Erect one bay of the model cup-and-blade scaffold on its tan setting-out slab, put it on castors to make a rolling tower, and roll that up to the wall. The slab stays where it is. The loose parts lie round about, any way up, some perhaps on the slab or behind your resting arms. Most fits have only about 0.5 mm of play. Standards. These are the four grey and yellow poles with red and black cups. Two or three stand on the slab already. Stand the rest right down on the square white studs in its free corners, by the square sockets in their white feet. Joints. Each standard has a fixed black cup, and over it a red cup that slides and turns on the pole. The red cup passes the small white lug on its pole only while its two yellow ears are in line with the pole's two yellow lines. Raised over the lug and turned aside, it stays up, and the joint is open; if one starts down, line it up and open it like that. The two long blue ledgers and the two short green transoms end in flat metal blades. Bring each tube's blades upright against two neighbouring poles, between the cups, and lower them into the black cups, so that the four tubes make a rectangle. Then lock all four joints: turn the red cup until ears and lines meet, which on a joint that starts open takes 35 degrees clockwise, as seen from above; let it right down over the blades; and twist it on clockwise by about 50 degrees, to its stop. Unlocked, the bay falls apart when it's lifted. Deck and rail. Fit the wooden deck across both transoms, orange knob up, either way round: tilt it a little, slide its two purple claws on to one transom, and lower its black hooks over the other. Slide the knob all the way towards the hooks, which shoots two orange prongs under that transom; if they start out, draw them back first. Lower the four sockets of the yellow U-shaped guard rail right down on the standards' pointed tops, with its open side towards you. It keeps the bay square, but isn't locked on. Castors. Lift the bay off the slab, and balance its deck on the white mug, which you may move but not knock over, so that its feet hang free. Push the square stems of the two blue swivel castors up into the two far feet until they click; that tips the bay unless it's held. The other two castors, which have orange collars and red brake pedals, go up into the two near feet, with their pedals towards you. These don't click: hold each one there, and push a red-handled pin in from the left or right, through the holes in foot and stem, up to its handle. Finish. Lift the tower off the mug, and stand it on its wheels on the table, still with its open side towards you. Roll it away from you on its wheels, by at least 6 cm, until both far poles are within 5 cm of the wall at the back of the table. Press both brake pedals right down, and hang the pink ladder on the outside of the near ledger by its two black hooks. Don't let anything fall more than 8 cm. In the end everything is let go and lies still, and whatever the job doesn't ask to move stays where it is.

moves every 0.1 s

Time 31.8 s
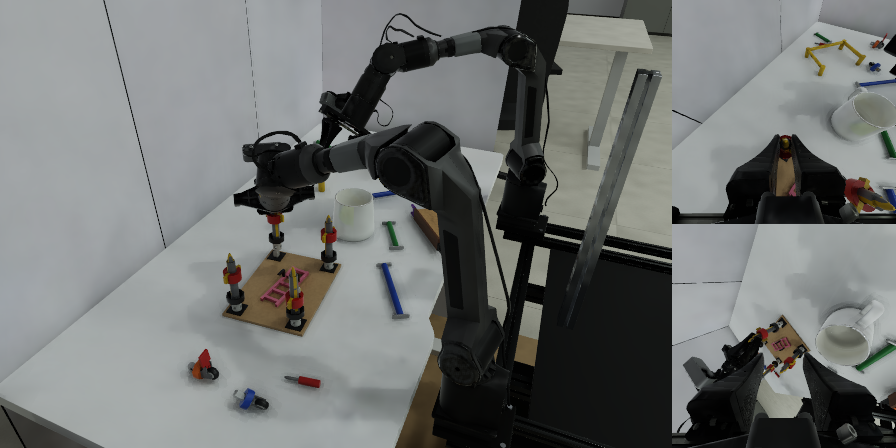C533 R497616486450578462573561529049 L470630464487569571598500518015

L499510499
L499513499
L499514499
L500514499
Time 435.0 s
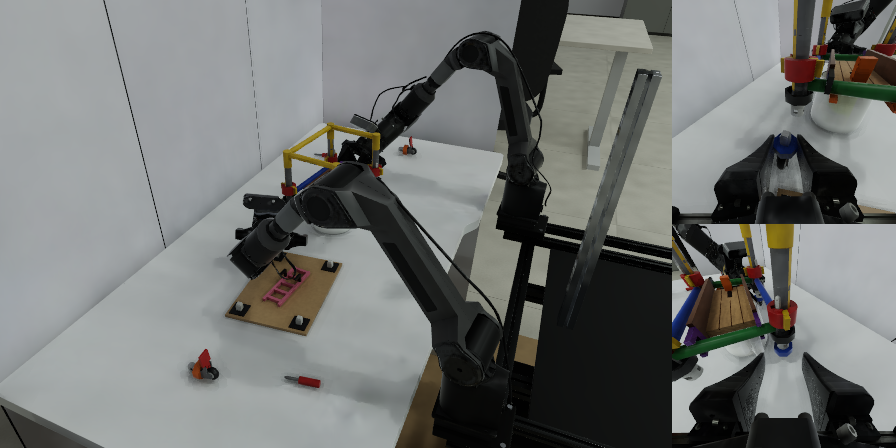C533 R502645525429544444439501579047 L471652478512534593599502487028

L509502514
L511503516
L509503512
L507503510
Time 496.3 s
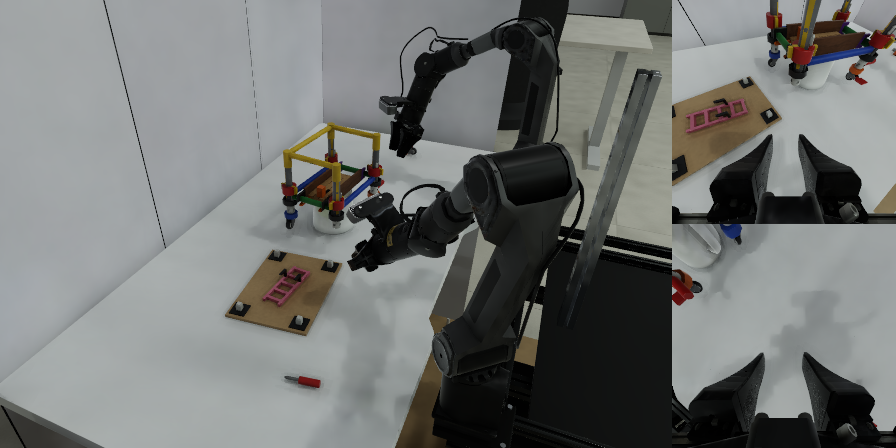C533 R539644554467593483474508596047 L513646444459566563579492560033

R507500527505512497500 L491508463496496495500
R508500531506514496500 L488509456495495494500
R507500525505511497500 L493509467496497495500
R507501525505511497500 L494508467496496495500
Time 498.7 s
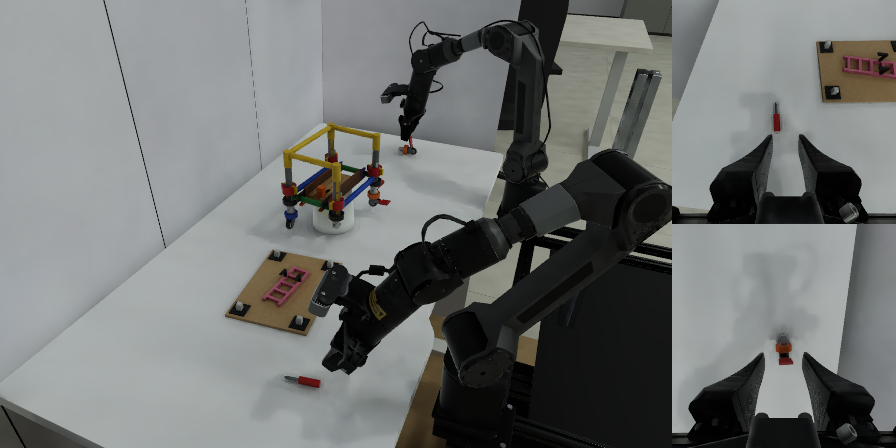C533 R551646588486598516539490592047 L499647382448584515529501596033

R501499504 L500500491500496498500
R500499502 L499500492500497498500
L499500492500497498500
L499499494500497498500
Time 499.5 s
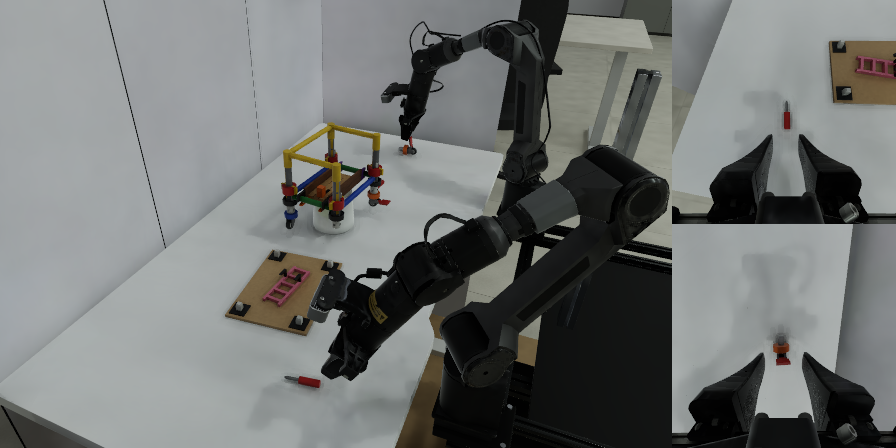C533 R551646589486598517539490592047 L499646378448585511525503597033

hold
hold
hold
R500511500494500496500 L493513504
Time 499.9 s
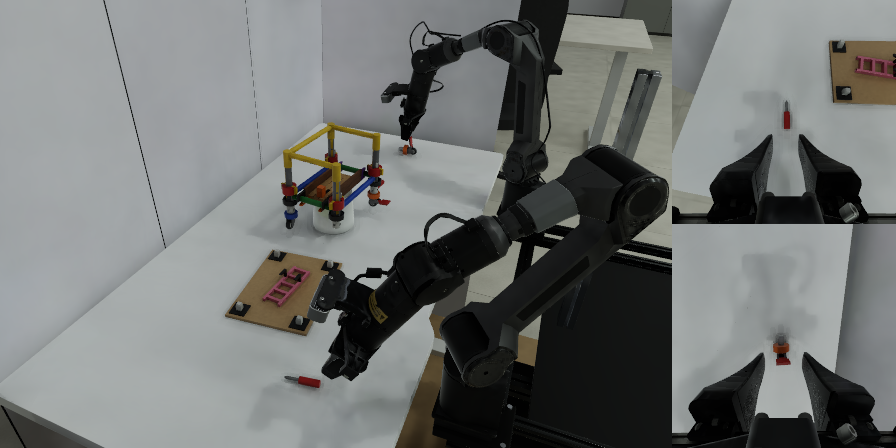C533 R551646589486598517539490592047 L499646378448585511525502597033

R501522500488500491500 L486526507502500501500
R503520498489500492500 L487523505
R505524495488500492500 L489522503
R504527495488500492500 L489522503
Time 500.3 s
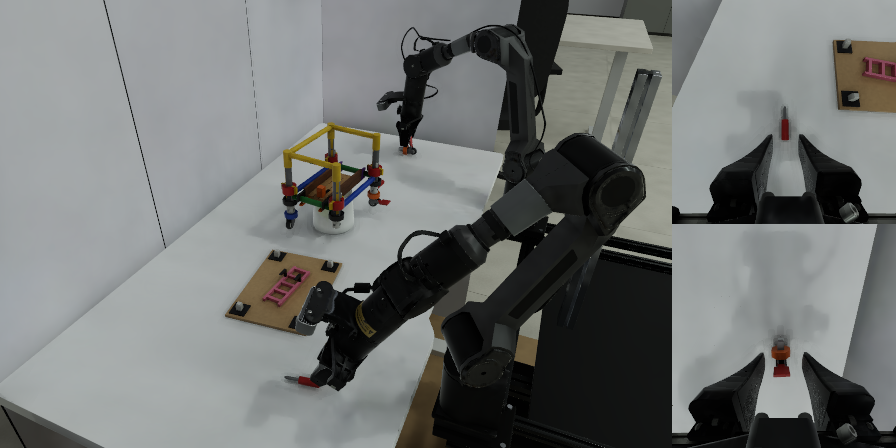C533 R551653590495600507539496592047 L494653380448584513524499597033

R502528497491500494500 L490523503
R502528496494500496500 L491522502
R502518495496500498500 L496515500
R502509496 L500509498
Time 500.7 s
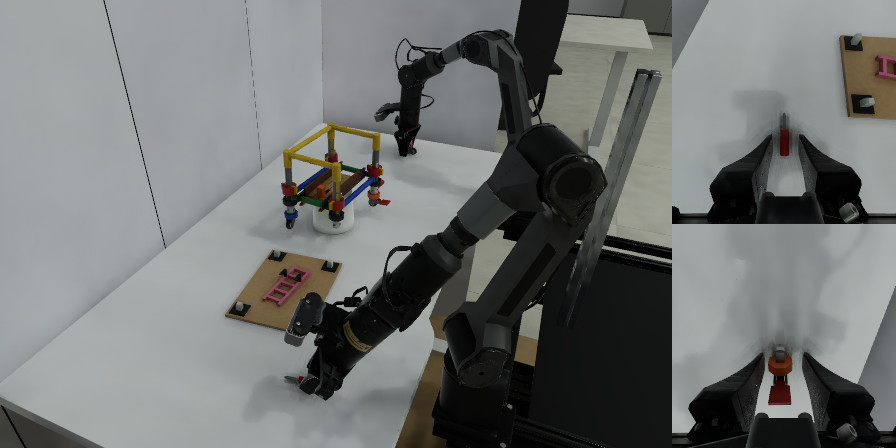C533 R551660590499600501539499592047 L490658381447584514523499597033

R502505496 L504506498
R502504496 L506506499
R502504496498500499491 L506506499499500498491
R502503496498500499491 L506506499499500498491
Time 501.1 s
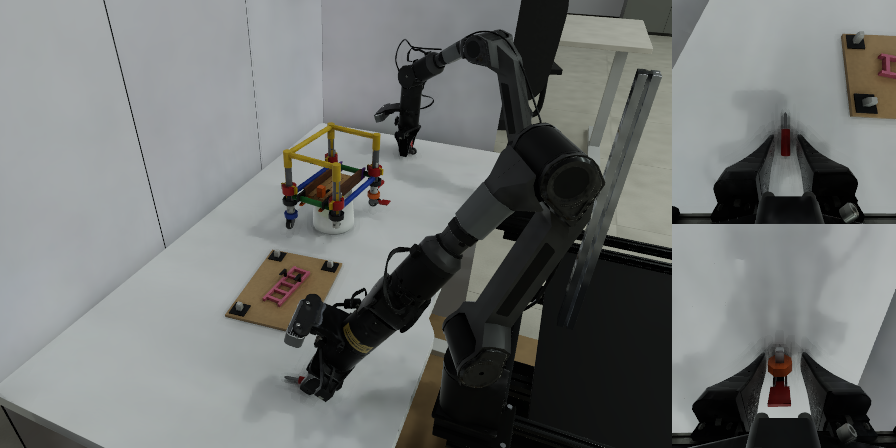C533 R551660590499600501539499592041 L490659381447584513523499597026

R502503496498500499482 L504504500499500498482
R502502496499500499482 L503502500500500499484
R501502497499500499482 L501501500500500500488
R501501497499500500483 L501501500499501500491
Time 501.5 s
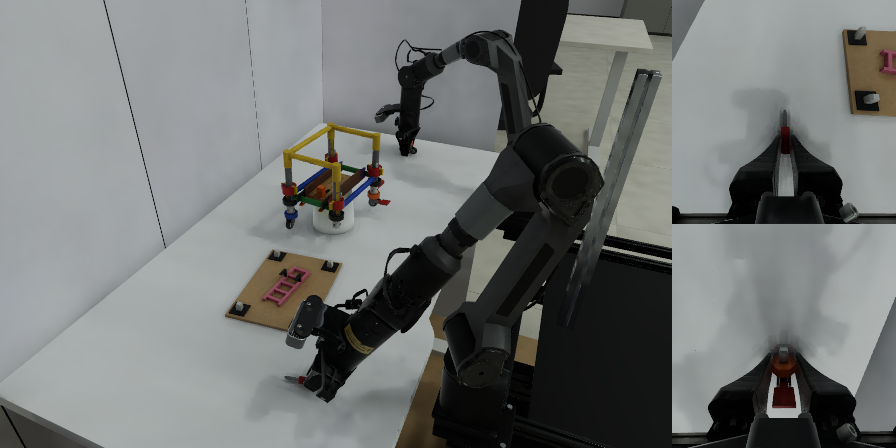C533 R551661590499600501539500592027 L491660381448584513524500597011

R501501497499500500491 L501501500500500500491
R501501498499500500491 L501501500500499499495
R501501498499499500491 L501501500500500499495
R501489498502499501490 L502491500501499500495
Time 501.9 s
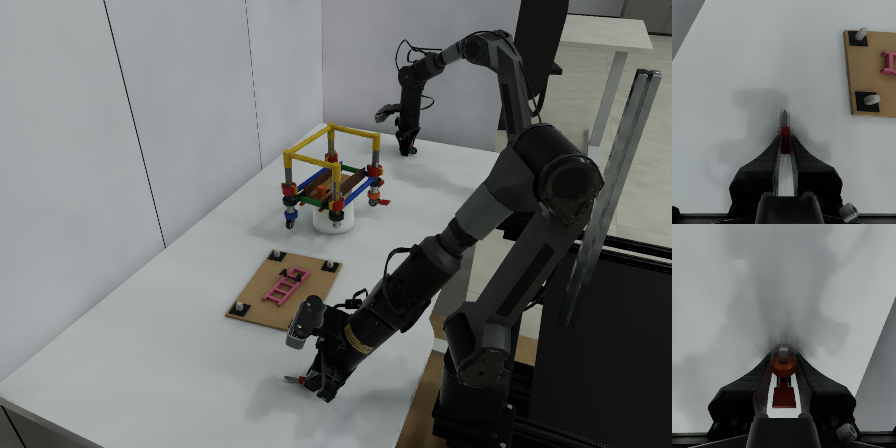C533 R551661590499600501539500592027 L491660381448585512523500597011

R500489498 L502489499
R499479500504500503490 L502480498
R497469503509500507490 L501471499
R496461504514500511490 L499463499
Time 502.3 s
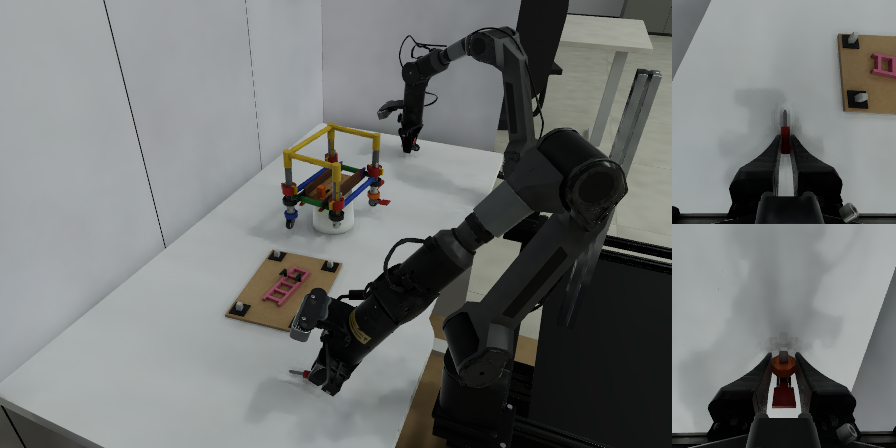C533 R553656588497600504539498592027 L493655381449585513524499597011

R496470504512500509490 L499472498
R494481506508500506490 L498483498
R495489506505500503490 L496489498
R495492506504500502490 L494490499
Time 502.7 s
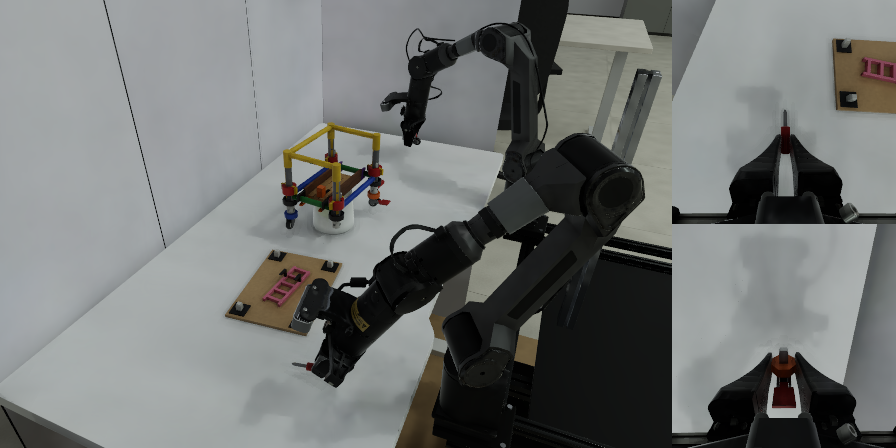C533 R553652588492599509539495592027 L494651381451586513524498597011

R495492506504500502490 L494490499499500503490
R495491506504499502490 L494491499499500503490
R496492505503500502490 L495493499
R497494504 L497496500
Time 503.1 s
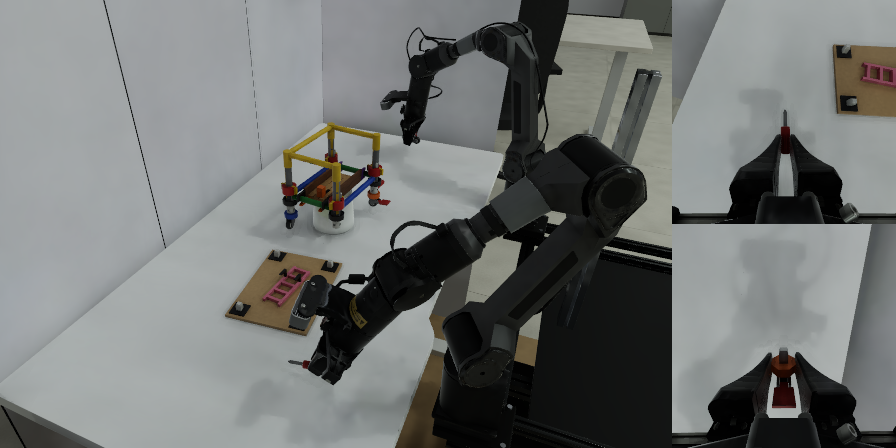C533 R552651588491599511539494592027 L493650380449585512523500597011

R497496503 L499498501
R498497503
R499498502
hold
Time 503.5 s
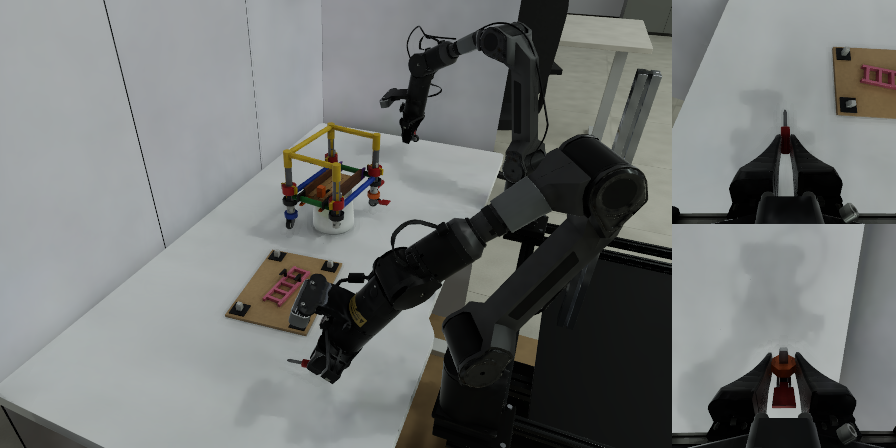C533 R551650589490599512540493591027 L493649380448585512523500597011

hold
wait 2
R500501484499504500490
R500502469498509500490
R500504458497513500490
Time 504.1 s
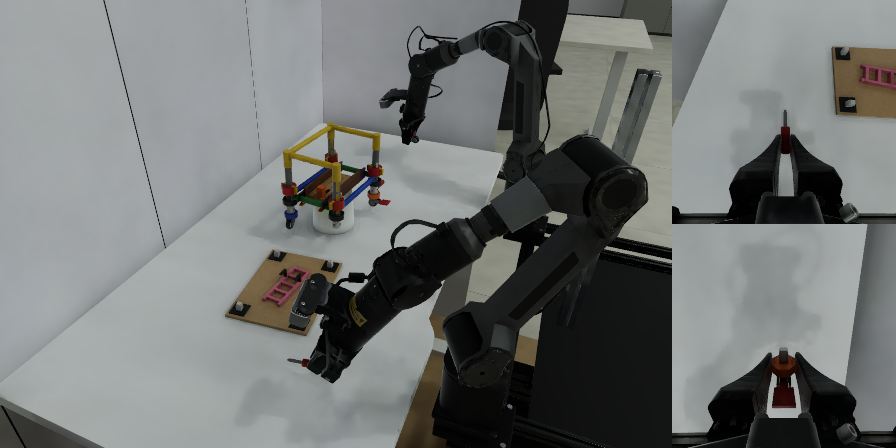C533 R551649584490599513545493589027 L493649380448585512523500597011

R501506454496515500490
R502506455496516500490
R503506455496516500490
R503506455496516499490
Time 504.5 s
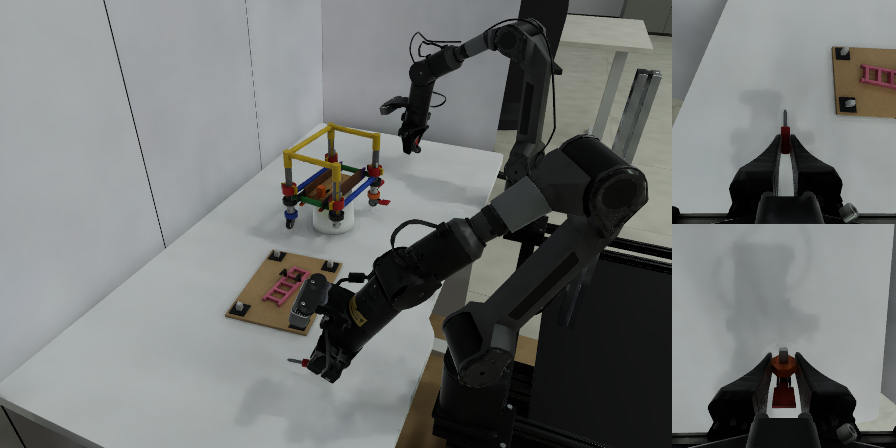C533 R551650569492599511559496581027 L493649380448585512523500597011

R503506455496516499490
R503506456496516499490
R504506455496516499490
R505506455496516499490
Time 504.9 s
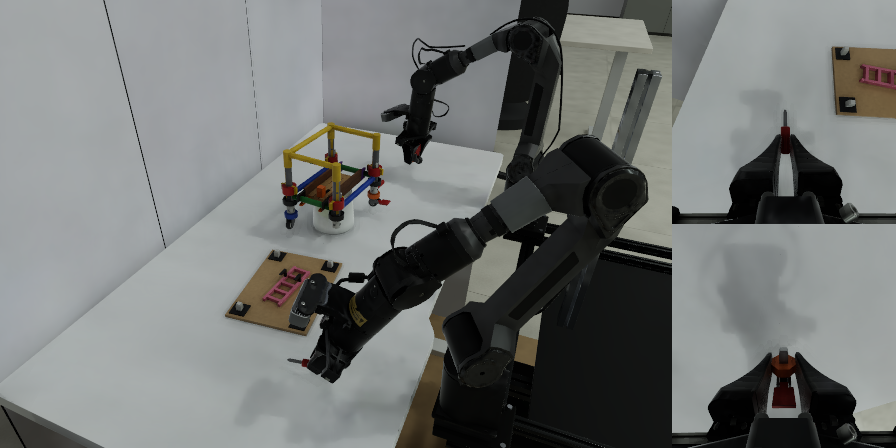C533 R550650554494599509572498569027 L493649380448585512523500597011

R505506454496516498490
R506506454496516498490
R506506454496516498490
R507506454496516498490
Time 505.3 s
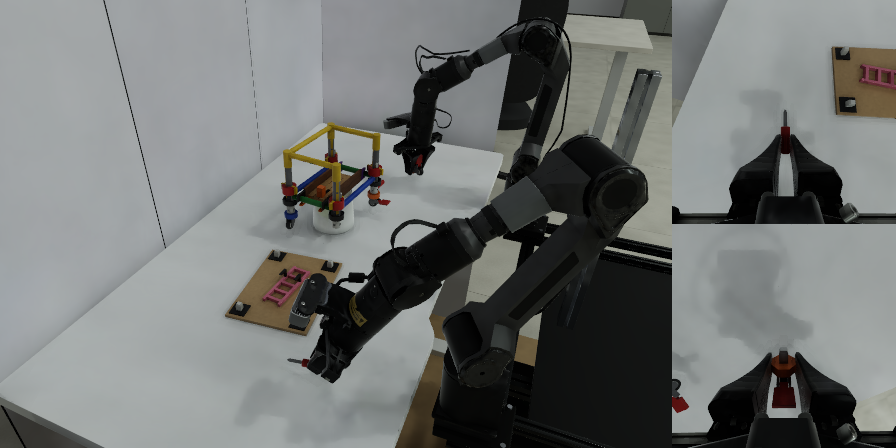C533 R550651539494600507583501556027 L493649380448585512523500597011

R508506455496517497490
R508506455496517497490
R509506455496517496490
R509506455496517496490
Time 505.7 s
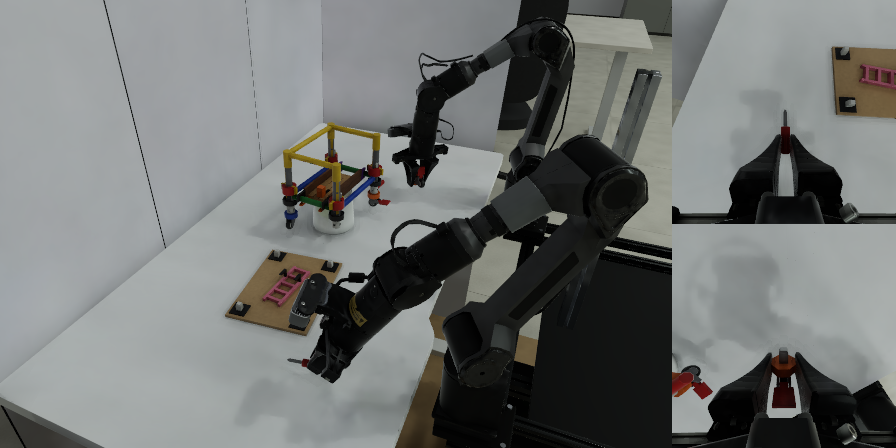C533 R549651527495600506590502543027 L493649380448585512523500597011

R509506454496517496490
R510506454496517496490
R510508457496516496490
R510510462496515496490
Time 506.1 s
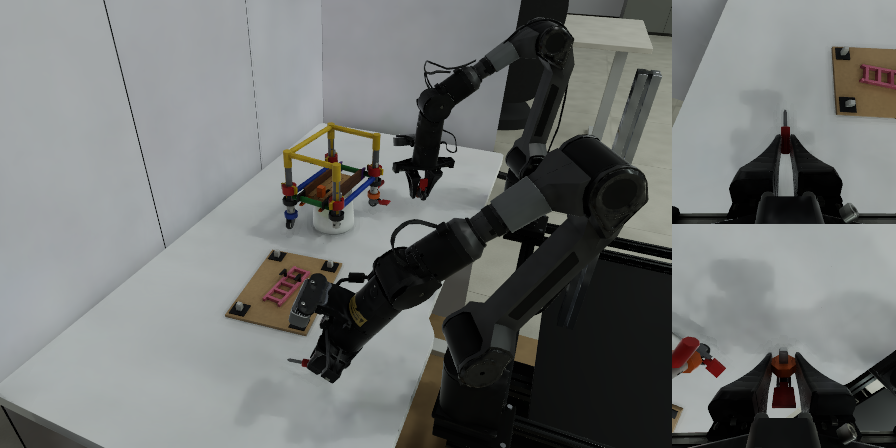C533 R549652512495600503596504527027 L493649380448585512523500597011

R510511468497513496490
R509511474497511496490
R508510484498507496490
R507514492499504496490
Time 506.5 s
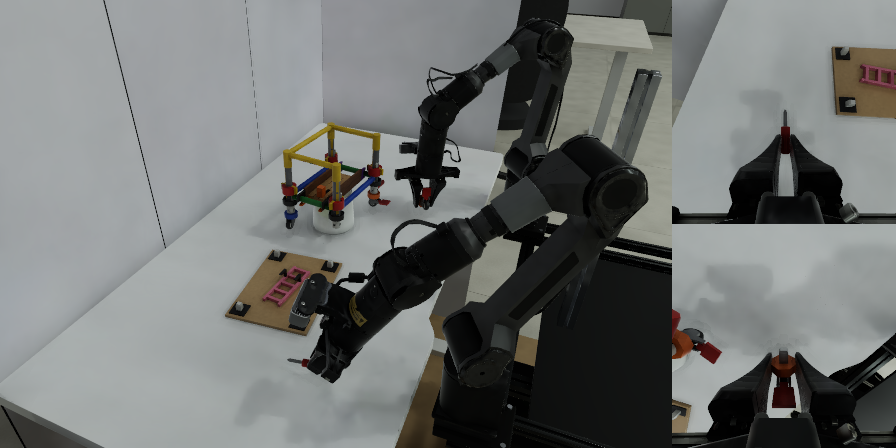C533 R550653502496600500599504515027 L493649380448585512523500597011

R507517497500502496490
R507518498500501496490
R507517498500501496490
R507516499500501496490
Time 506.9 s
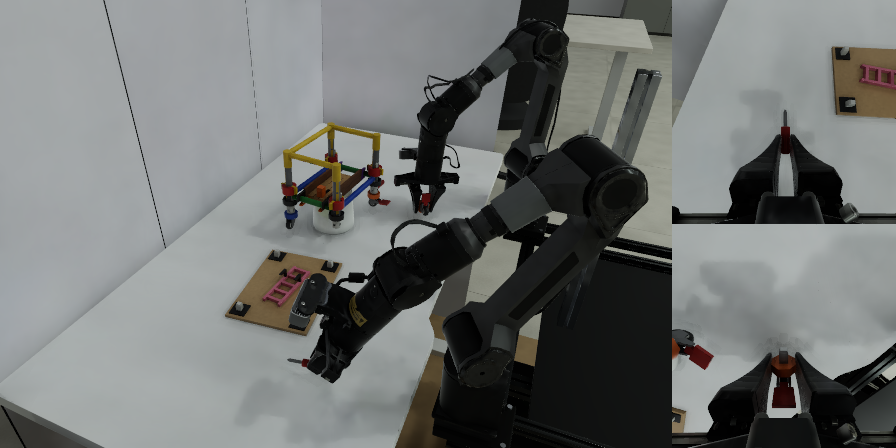C533 R550656501496600500599504515027 L493649380448585512523500597011

R507516500500501496490
R507516500500501496490
R507515500500501496490
R508512501500501496490
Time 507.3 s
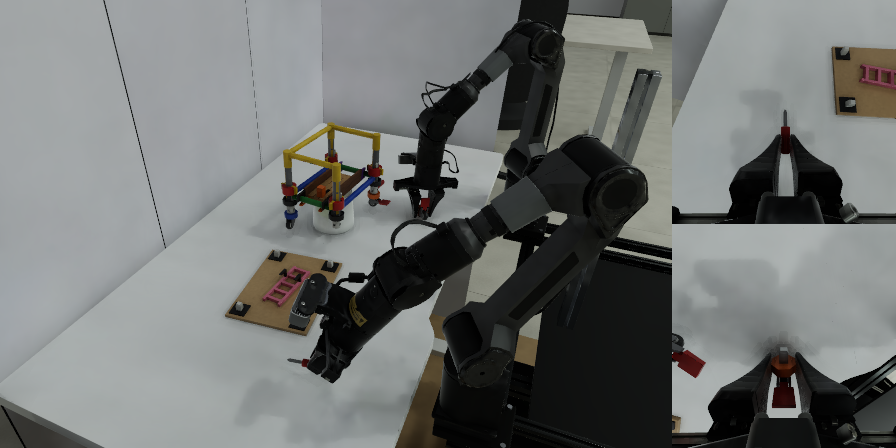C533 R550659501496600500599503514027 L493649380448585512523500597011

R508509501500501496490
R508508501500501496490
R508507501500501496490
R508507501500501496490
R508507501500501496490
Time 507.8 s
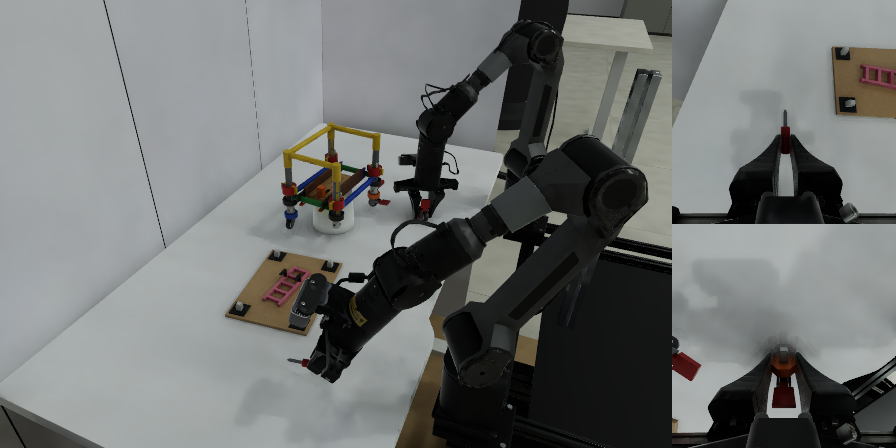C533 R551660501498600500599502514027 L493649380448585512523500597011

R507506500500501497490
R504503500
R503502500
R502502500
R502502500
R502502500
R502501500
R502501500
R502501500
R502501500
R502501500
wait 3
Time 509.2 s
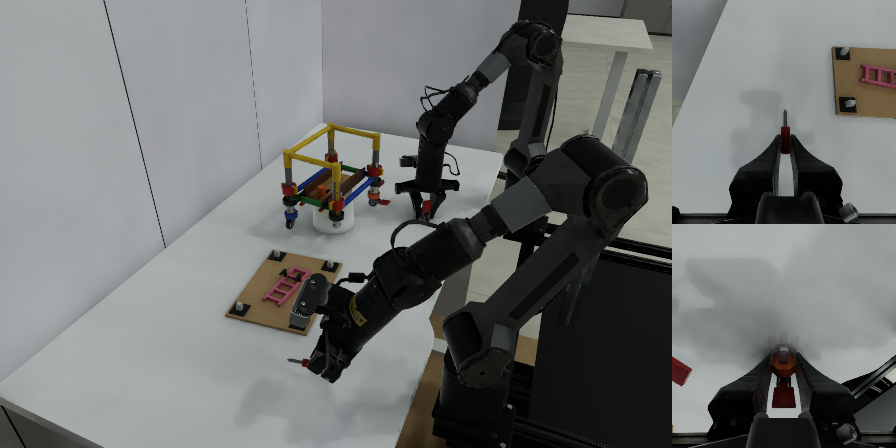C533 R551661501499600500599501514028 L493649380448585512523500597011

R501501501500500499521
R501501501500500499521
R501500500500499500514
R497499500
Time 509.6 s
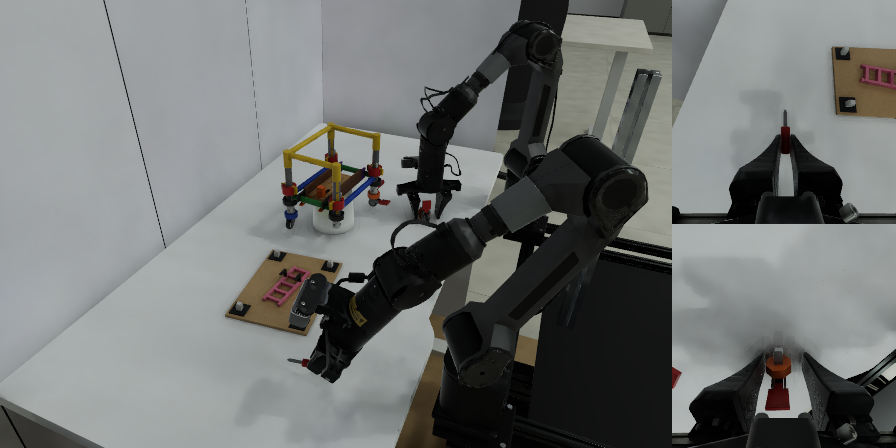C533 R553661501501600500599499513047 L493649380448585512523500597011

R496499500
R496499500
R496499500
R496499500
R496499500
R496486500
R497473501499499503500
R497469502492498506500
R497468504486497510500
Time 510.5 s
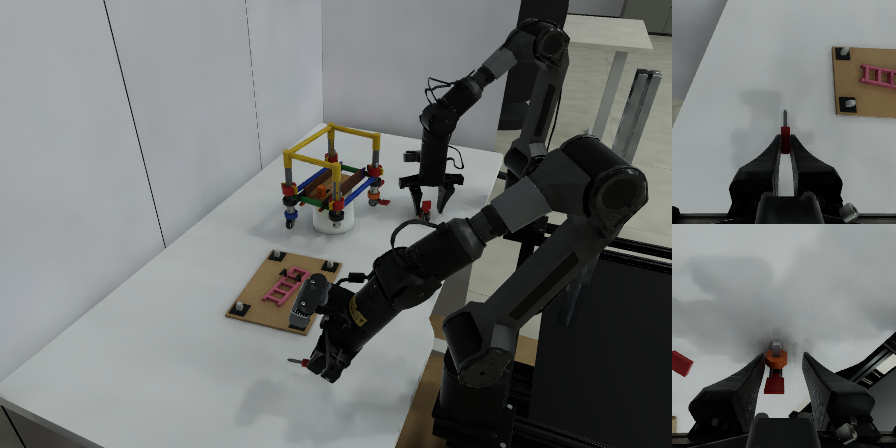C533 R554657502500600498599500513047 L493649380448585512523500597011

R497475505483496513491
R499481505482495513491
R499485504483495513495
R497486504483494514500
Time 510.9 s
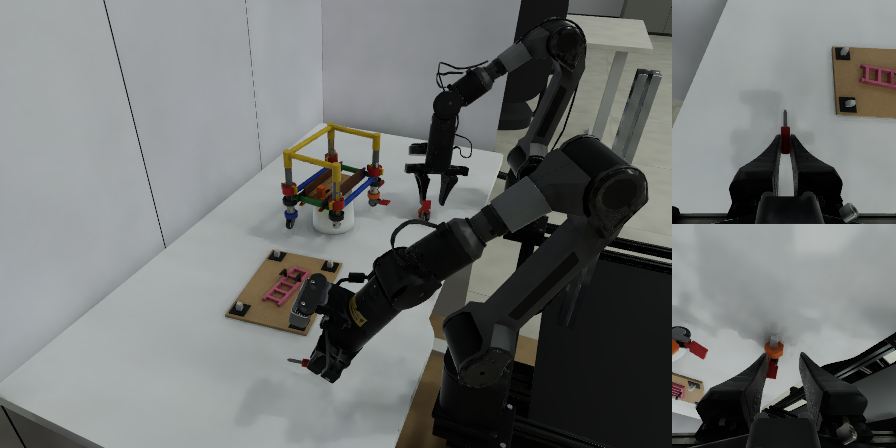C533 R556653503492597477599512513039 L493649380448585512523500597011

R495488504488495512500
R495488504488495513500
R497487505486495513500
R498488503490495511500
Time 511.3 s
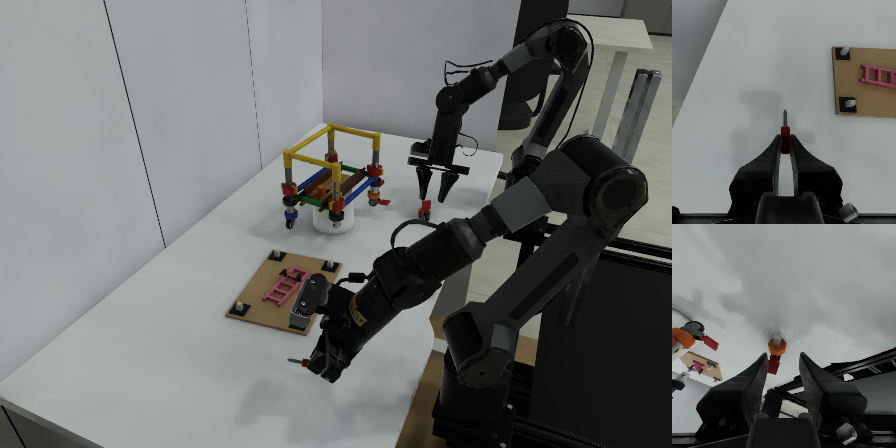C533 R556651504481589459596526511039 L493649380448585512523500597011

R497489501495496508500
R496491501499497505500
R496493502500498504500
R496493502501498503500
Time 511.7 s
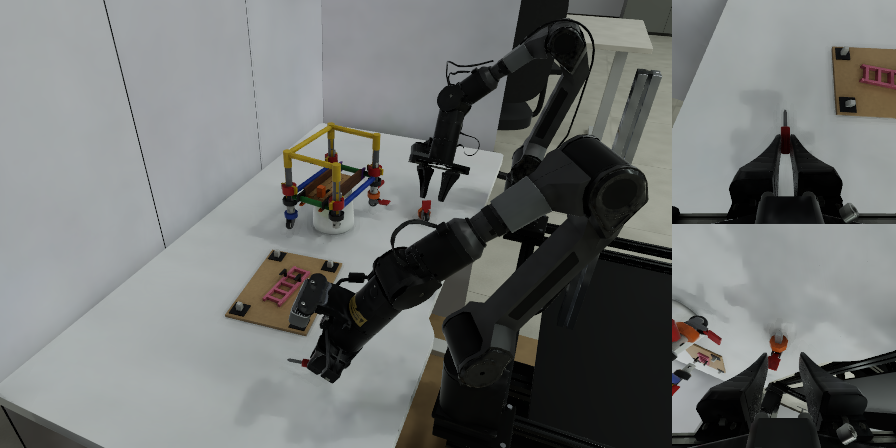C533 R556650504479587456595529511039 L493649380448585512523500597011

R497493502501498503500
R497494502501499503500
R497495502
R497497502
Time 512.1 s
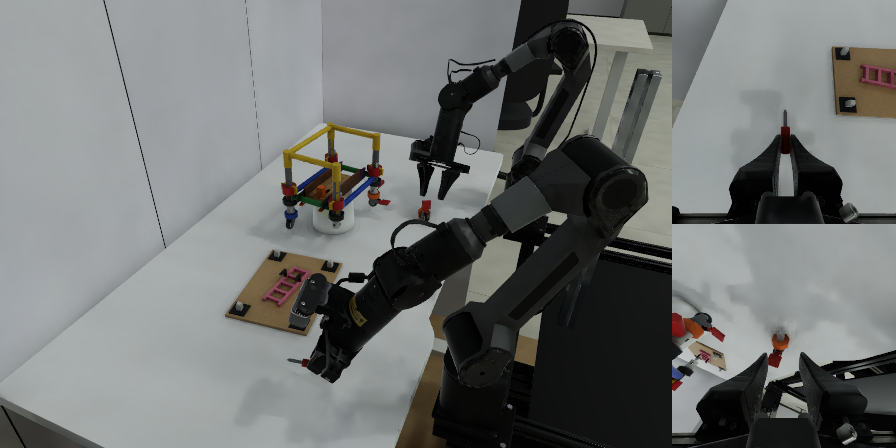C533 R555649504478587456594530512039 L493649380448585512523500597011

R498498501
hold
hold
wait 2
R496513493500504500500
